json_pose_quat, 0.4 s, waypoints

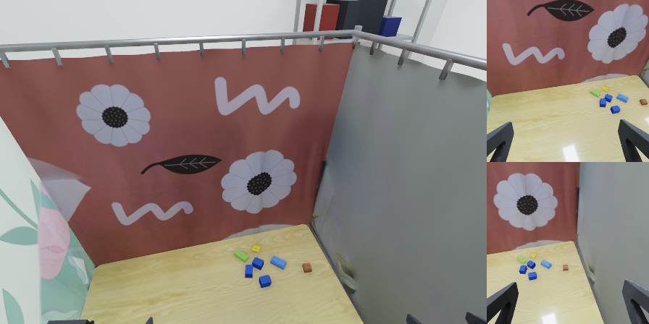R 304 -240 576, 94 2 -33, 1 -100 -2, 89. L 302 252 568, 93 1 -37, 2 -100 2, 89. Base. Head 0 36. Camera 153 60 987, 81 0 -58, 0 -100 -1
{"right": {"position": [0.304, -0.240, 0.576], "rotation": [0.010, -0.816, -0.001, -0.579], "gripper": 0.089}, "left": {"position": [0.302, 0.252, 0.568], "rotation": [0.002, 0.828, 0.012, 0.560], "gripper": 0.089}, "base": [0.000, 0.000, 0.000], "head": [0.000, 0.620]}

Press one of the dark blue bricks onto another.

{"right": {"position": [0.305, -0.240, 0.576]}, "base": [0.017, 0.009, -0.013]}
